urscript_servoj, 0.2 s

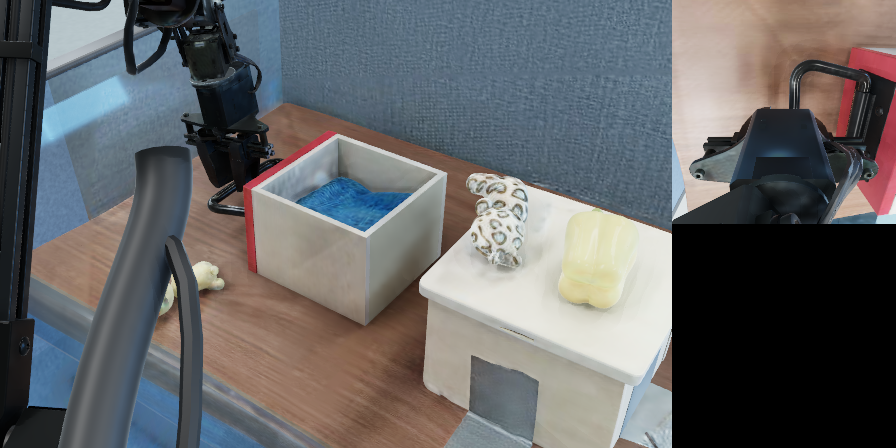R joints 33 38 -12 -8 67 32, 352 192 40, 2 -17 -98, 6 -98 17, 25. Camera -100 -286 449, 64 51 -58, 62 -78 0
servoj([0.5727, 0.6550, -0.2068, -0.1404, 1.1703, 0.5620])
rq_move(141)

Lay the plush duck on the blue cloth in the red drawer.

servoj([0.5815, 0.5873, -0.2101, -0.1343, 1.2395, 0.5703])
rq_move(26)
